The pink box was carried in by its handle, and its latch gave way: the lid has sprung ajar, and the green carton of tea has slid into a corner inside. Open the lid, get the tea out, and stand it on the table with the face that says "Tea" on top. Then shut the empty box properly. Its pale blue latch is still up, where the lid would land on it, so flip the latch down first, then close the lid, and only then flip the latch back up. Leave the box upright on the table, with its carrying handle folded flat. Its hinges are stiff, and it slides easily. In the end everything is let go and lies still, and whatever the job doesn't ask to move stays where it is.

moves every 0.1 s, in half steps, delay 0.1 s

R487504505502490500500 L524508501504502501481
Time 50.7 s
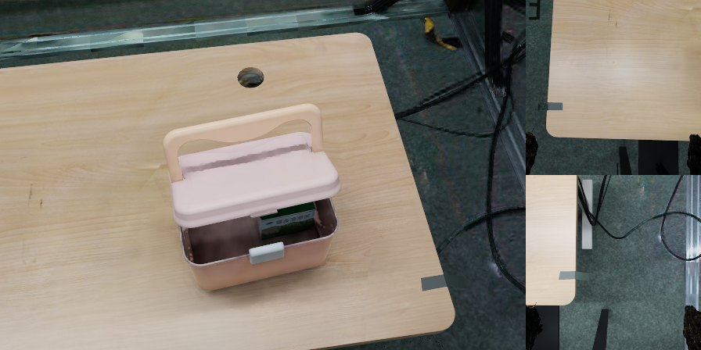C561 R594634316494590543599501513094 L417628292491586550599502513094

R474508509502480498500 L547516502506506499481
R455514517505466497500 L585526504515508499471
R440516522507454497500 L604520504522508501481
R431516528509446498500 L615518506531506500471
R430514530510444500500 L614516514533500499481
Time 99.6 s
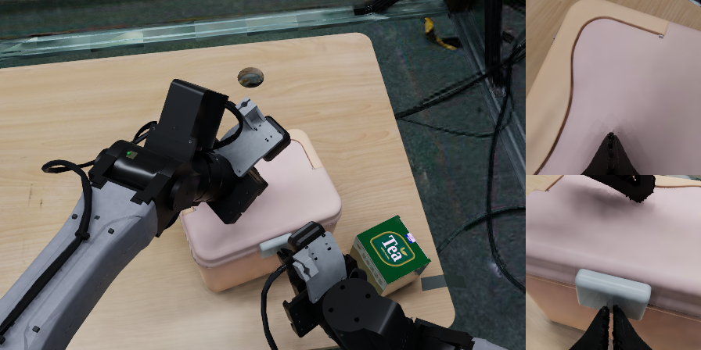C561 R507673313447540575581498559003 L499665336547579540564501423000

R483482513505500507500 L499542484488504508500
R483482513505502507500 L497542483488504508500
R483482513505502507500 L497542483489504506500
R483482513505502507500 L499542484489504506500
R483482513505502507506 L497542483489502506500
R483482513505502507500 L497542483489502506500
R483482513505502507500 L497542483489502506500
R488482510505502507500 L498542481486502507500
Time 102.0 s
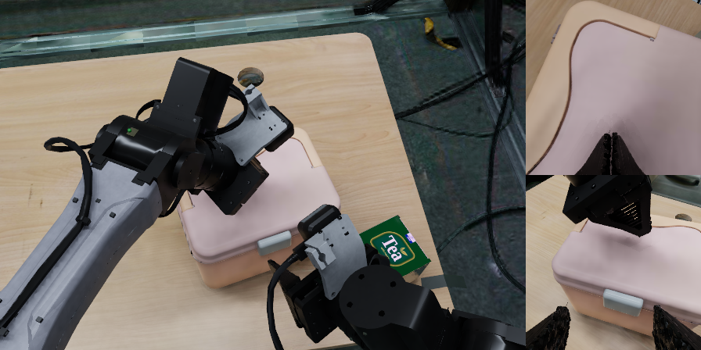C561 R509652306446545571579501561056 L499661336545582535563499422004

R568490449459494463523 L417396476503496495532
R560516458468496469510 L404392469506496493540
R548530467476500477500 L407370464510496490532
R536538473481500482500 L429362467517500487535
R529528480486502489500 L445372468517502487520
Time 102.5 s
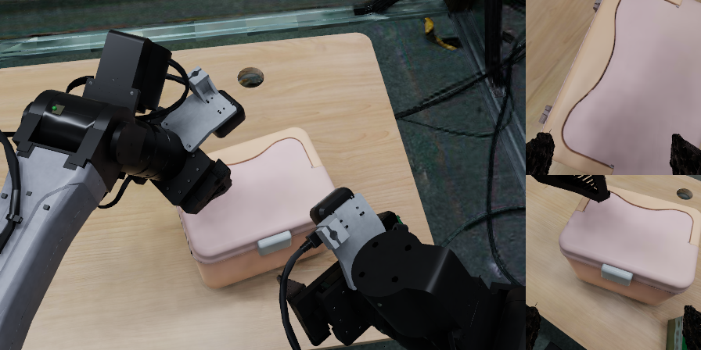C561 R515642301451562561577499564093 L484652334541585533567497426074

R522520484489502494500 L471406473515504489508
R519514486491502496500 L488432481510506490500
R517512487493502496500 L499444485510506490500
R517512487493502496500 L502442490512504490500
R519512488493502496500 L501442496514502491500
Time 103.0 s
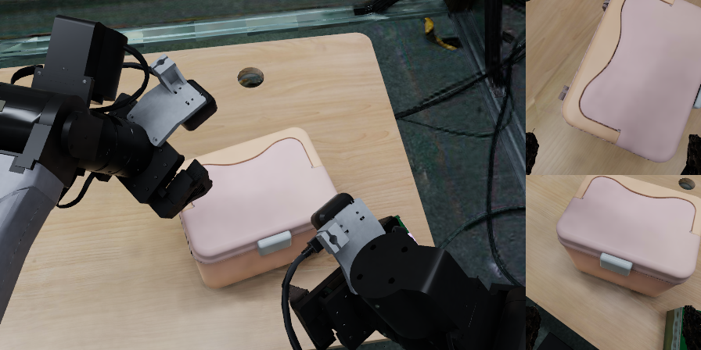C561 R516645299453566559577498564093 L477643330542584534567497426093

R519512490493502496500 L500440498514502491500
R517512487493502496500 L500440498515502489500
R519512490493504496500 L500440498515502489500
R519512490493504496500 L500442498514502491500
R519512490493504496500 L500442500514502491500
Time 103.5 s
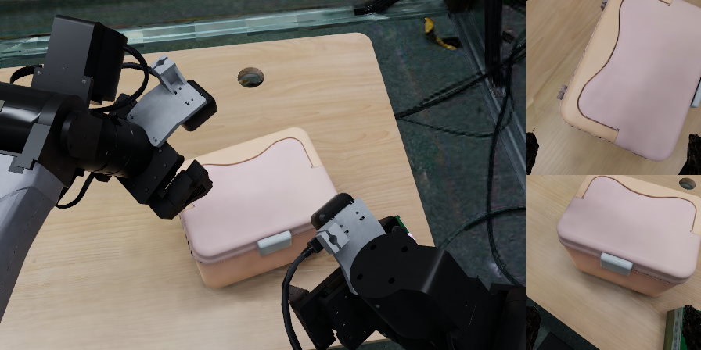C561 R516645299453566558577498564093 L477643330542584534567497426093

R519510490493504496500 L500442500516502491500
R519510490493502496500 L500442500516502491500
R517508489495502497500 L500444500516502491500
R514506491 L500444500514502491500
R512504492 L500444500516502491500
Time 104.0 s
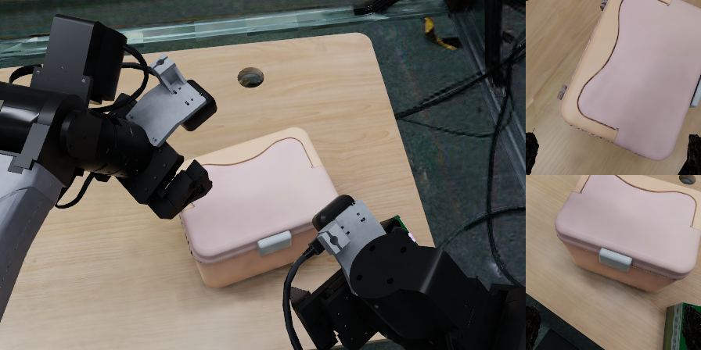C561 R517645299454567558577498564093 L477643330542584534567497425093

R512504492 L500444500514502491500
R512504492 L500444500514502491500
R512504492 L500444500514502491500
R512504492 L500444500516502491500
R512504492 L500444500516502491500
R512502492 L500450500514502491500
R509500494 L500452500514500491500
R505500495 L498452500514500493500
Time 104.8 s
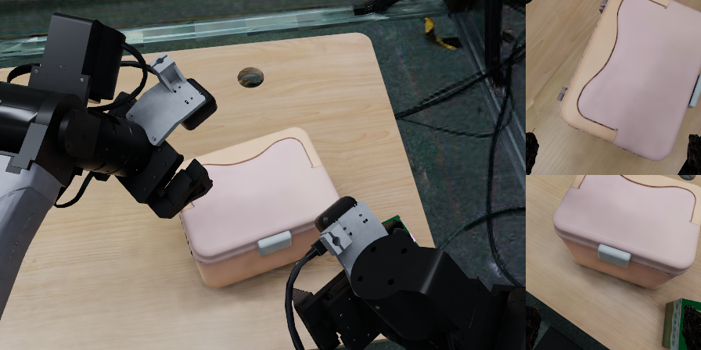C561 R518646298454568557577498563093 L478642330543584534566497425093

R503502497 L498452500514500493500
R502504498 L498452502514500493500
R502502498 L498452502514500493500
R502502498 L498452502514500493500
R502502498 L498452500514500493500
R502502498 L498452500514500493500
L500456500512500492500
L500462500511500494500
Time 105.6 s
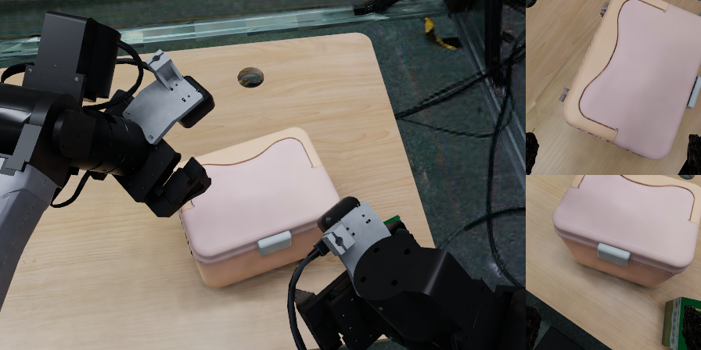C561 R518646298455568557578499563093 L477640330544583535566497425093

L500468502509500494500
L500470502509500496500
R500504498 L500470502509500496500
R500504498 L500470502509500496500
R500506498 L500470502509500496500
R500504498 L500472500509500496500
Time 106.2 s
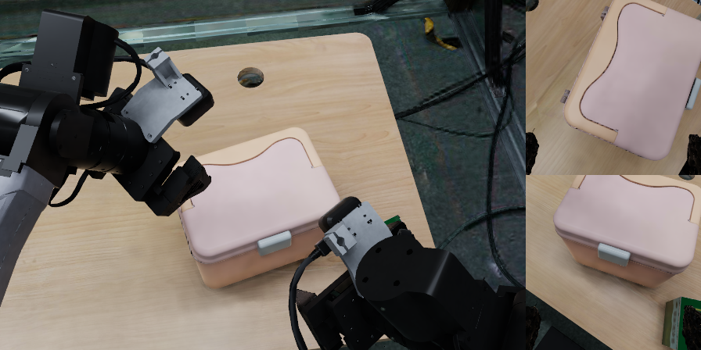C561 R518645298454568557577499563093 L477639330544582536566497425093

R500504500 L500474500507500495500
R500504500 L500478500507500495500
R500504498 L500480500507500495500
R500504500 L500480502507500497500
R500504500 L500482502507500497500
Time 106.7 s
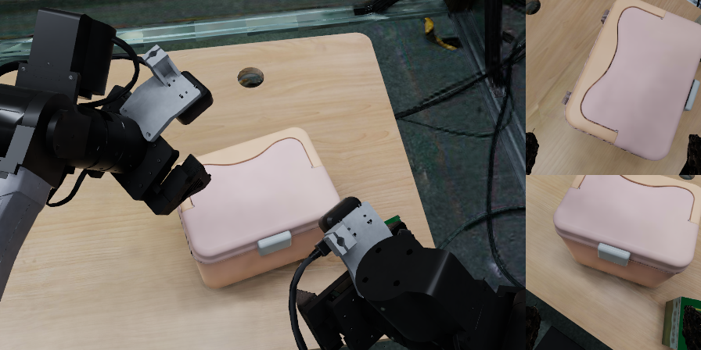C561 R518645298454568557577499563093 L478638330545582537566498425093

R500504500 L500482502505500497500
R500504500 L500482502505500497500
R500504500 L500482502505500497500
R500504500 L500486500
R500504498 L500488500
R500504500 L500490500
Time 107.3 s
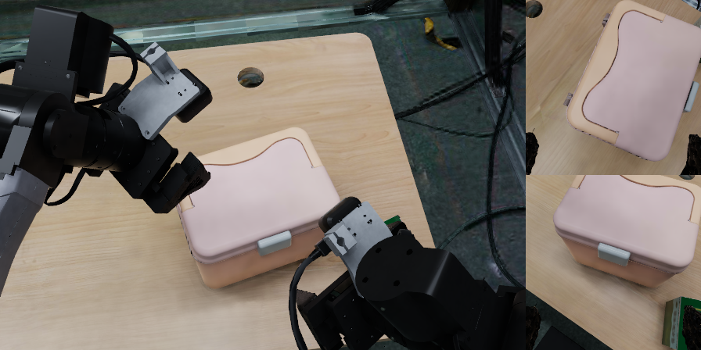C561 R518645298454568557577499563093 L478637330545581538566498425093

R500504500 L500490500
R500504500 L500490500
R500504500 L500490500
R500504498 L500490500
R500504500 L500490500
R500504500 L500490500
R500504500 L500492500
R500504500 L500492500
R500504500 L500494500
R500504500 L500494500
L500494500
L500496500
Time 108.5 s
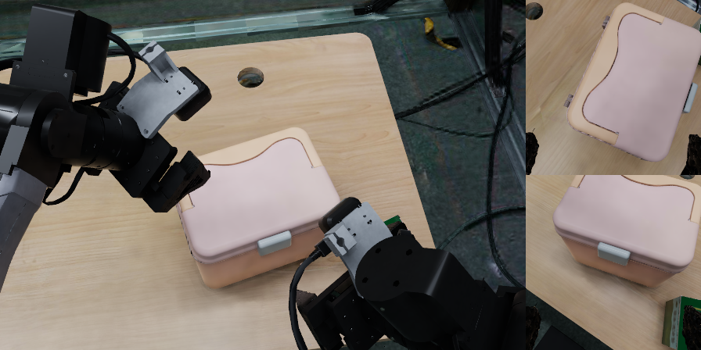C561 R518646298454568557577499563093 L478637330545580538566498425093

L500496500
L500496500
L500496500
L500496500
L500496500
L500496500
L500496500
L500496500
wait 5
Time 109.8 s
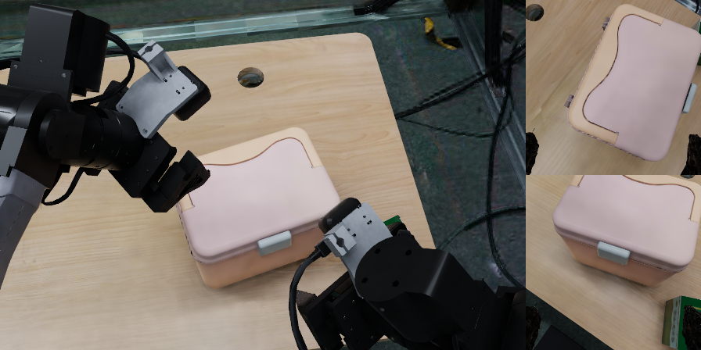C561 R518646298455568557577499563093 L478636330546580539566499425093

hold
hold
hold
hold
hold
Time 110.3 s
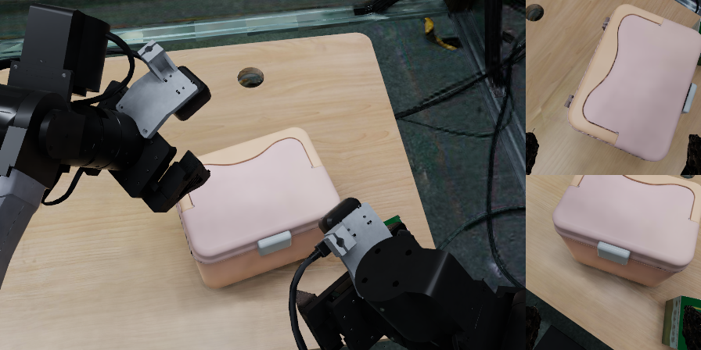C561 R518646298455568557577499563093 L478636330546580539566499425093

hold
hold
hold
hold
hold
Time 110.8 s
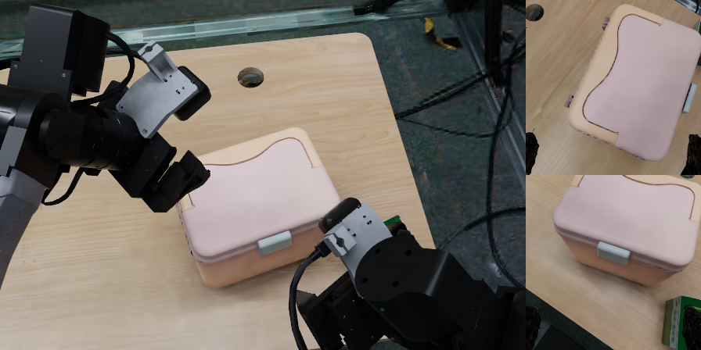C561 R518646298455568557577499563093 L478636330546580539566499425093

done
